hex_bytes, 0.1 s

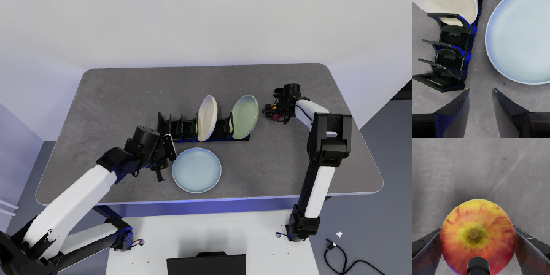R 333 801 663, -3 83 55, 100 0 6, 64. L -137 663 369, 24 79 56, 28 50 -82, 23. Camera 839, 1 84 55, 100 -1 0

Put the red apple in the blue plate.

84E8007808027EA8017F3800800800800800800BAF
